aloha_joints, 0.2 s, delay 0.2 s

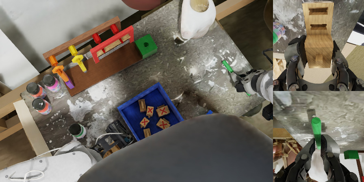R joints 31 -52 -102 -115 -140 -8 28, 296 -372 31, 40 8 -91, -20 98 0, 11. L joints 11 -52 22 -122 26 20 -63, 221 98 77, 3 -9 -100, -95 -32 0, 45. Camera 181 7 1022, 19 -8 -98, -38 -92 0
[0.187, -0.910, 0.390, -2.137, 0.455, 0.353, -1.091, 0.37, 0.542, -0.899, -1.786, -2.003, -2.444, -0.146, 0.485, 0.09]

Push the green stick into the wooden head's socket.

[0.095, -1.058, 0.302, -2.036, 0.363, 0.193, -1.178, 0.00, 0.635, -0.963, -1.898, -2.031, -2.614, -0.067, 0.500, 0.00]
